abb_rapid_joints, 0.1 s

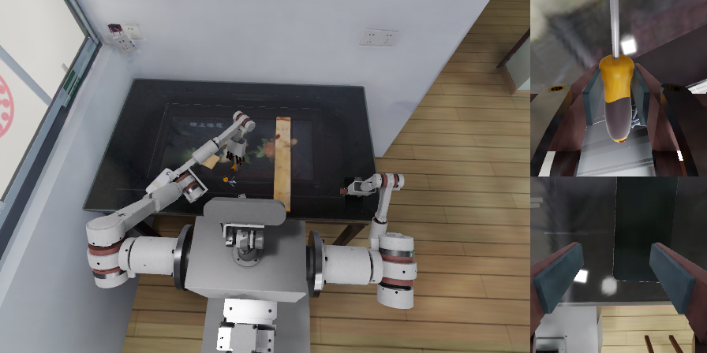R joints 113 -72 -82 -118 21 127 2, 388 -404 95, 27 0 -96, -1 -100 0, 60. L joints -135 -103 136 -53 -27 108 -17, 547 142 17, -23 12 -97, -47 -88 0, 25. Camera -144 -47 1260, 46 2 -89, 5 -100 0
T_ROB_R: MoveAbsJ [112.9,-71.7,-81.9,-118.3,20.9,126.7,2.5], vmax, fine, tool0;
T_ROB_R: g_MoveTo 59.7;
T_ROB_L: MoveAbsJ [-134.8,-103.0,135.6,-53.0,-27.3,108.4,-16.9], vmax, fine, tool0;
T_ROB_L: g_MoveTo 24.8;

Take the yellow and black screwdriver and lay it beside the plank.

T_ROB_R: g_MoveTo 59.4;
T_ROB_L: MoveAbsJ [-135.7,-102.9,135.1,-55.5,-28.0,111.3,-17.8], vmax, fine, tool0;
T_ROB_L: g_MoveTo 11.8;
